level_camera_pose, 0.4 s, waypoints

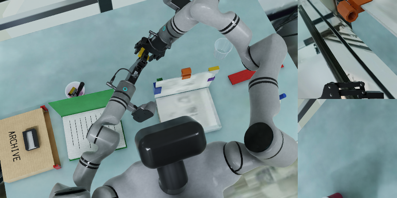R -13 929 516, -48 87 3, 84 47 -26, 50. L -17 937 516, 37 19 91, -49 87 1, 13. Camera 1194, 0 93 36, 100 0 0
R497732379452587503584547474050 L496734379537519591451587501013

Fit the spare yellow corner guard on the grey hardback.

R502724379452587503584548474050 L497734377537528588456589490000
